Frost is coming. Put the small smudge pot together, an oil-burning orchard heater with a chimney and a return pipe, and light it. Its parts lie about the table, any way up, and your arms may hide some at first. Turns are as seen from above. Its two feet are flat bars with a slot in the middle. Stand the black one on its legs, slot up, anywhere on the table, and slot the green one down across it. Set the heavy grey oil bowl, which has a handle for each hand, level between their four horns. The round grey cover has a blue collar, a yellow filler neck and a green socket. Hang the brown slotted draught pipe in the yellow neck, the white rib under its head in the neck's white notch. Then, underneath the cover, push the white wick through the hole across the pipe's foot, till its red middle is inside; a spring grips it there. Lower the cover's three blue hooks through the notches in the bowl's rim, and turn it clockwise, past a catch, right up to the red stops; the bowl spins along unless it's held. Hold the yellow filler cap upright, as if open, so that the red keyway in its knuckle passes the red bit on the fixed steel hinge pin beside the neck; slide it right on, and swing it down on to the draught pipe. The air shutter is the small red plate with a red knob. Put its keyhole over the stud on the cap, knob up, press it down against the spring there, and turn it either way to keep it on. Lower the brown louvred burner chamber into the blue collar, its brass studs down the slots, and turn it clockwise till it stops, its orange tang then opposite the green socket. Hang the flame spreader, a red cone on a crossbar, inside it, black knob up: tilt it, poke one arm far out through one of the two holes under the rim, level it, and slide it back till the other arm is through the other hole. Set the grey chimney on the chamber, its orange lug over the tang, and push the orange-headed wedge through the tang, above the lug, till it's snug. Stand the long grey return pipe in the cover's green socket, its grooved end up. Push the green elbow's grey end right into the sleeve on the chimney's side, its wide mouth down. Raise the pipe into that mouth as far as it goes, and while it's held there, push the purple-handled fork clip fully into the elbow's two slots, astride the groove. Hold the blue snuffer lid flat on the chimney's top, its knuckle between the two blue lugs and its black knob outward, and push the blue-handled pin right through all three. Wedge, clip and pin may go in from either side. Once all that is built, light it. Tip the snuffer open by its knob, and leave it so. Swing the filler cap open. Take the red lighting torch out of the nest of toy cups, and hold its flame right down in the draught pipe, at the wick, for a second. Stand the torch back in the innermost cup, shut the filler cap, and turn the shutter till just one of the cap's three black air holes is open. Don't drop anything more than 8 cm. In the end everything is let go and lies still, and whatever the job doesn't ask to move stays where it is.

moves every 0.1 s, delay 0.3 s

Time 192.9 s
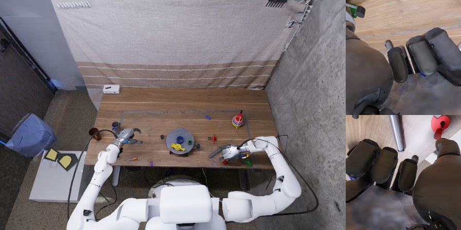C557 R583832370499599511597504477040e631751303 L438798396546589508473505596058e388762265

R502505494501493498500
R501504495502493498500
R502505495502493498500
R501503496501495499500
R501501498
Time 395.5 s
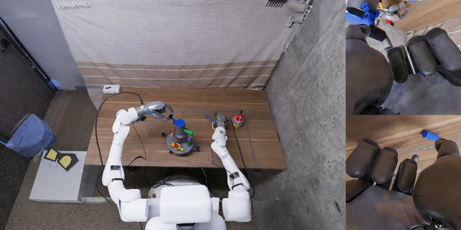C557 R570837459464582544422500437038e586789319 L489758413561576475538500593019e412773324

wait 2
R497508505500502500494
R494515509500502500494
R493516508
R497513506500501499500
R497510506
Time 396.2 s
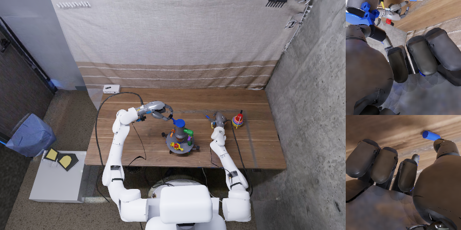C557 R569839461465582545421500439033e584789321 L489758413561576475538500593019e412773324

R495510505499501500500
R497508505
R498505504
R499505503500500500494
R498506503500500500494
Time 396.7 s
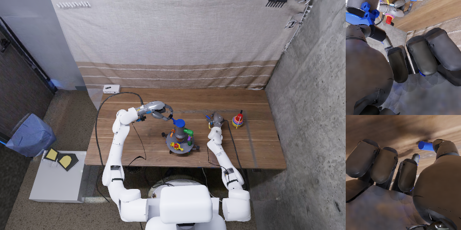C557 R567845464466582546420500440032e579788325 L489758413561576475538500593019e412773324

R497507503
R498504503
R499502501500500500476
R500502500500500500476
R499502499500500500492
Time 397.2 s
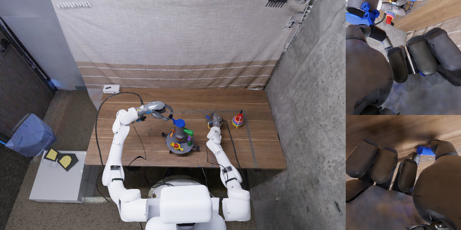C557 R566847466466582546420500440025e577787327 L489758413561576475538500593019e412773324

R500501499500500500492
R500501499500500500492
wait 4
R500493500
R500486500
R502479498500501499492
R502478496501502499492
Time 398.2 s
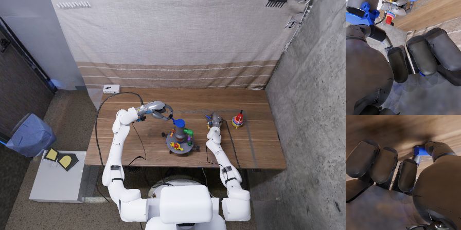C557 R566847466466582546420500440011e576787327 L489758413561576475538500593019e412773324

R503486483501506500492
R504495470500509500492
R503500463500511500492
R500499476501507501492
R500498477501506501492
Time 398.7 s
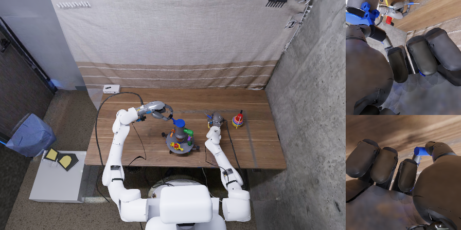C557 R567840461469582548416500446011e578789322 L489758413561576475538500593019e412773324

R505497471500509500492
R503499464500511500492
R501499477500507500492
R502499477500507501492
R505497470501510500492
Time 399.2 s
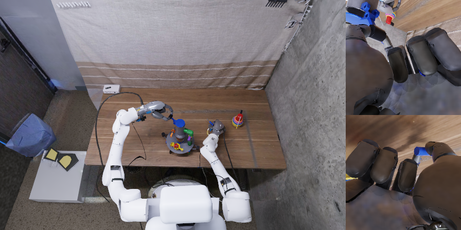C557 R569840446477582552408500460011e574796311 L489758413561576475538500593019e412773324

R503499464501511500492
R501501476500507501492
R503499477500507501492
R505497473500509500492e476504480
R503500471500509500492e472504478
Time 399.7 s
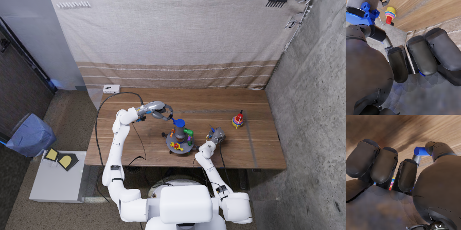C557 R571841431485582555403500474011e567800301 L489758413561576475538500593019e412773324

R501503475500507501492
R504501485500504500492
R503503493500502500492
R502507496500502500492e484499494
R501506498e484498495
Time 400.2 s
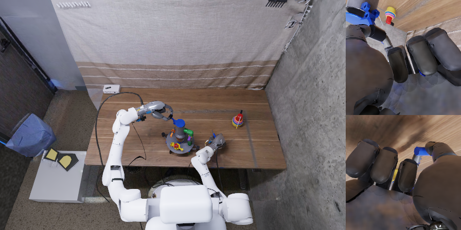C557 R572841419492582557401500486011e558801293 L489758413561576475538500593019e412773324

R500510498
R503508499
R501507500
R500507500
R500507501
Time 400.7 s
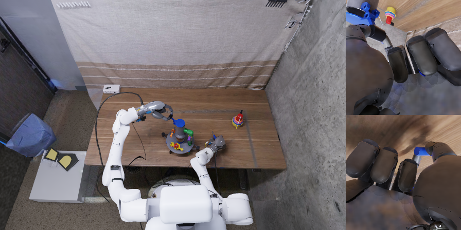C557 R573843418493582557401500488011e554801291 L489758413561576475538500593018e412773324

R501507500
R501505500
R501502500500500500525
R500500501500500500525
R500500500500500500517
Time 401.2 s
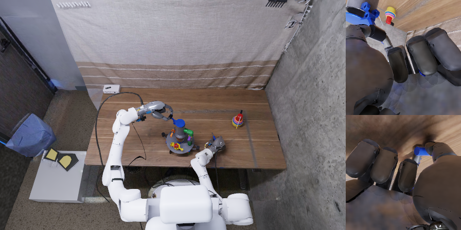C557 R573847418493582557401500488011e553801290 L489758413561576475538500593018e412773324

hold
hold
hold
hold
hold
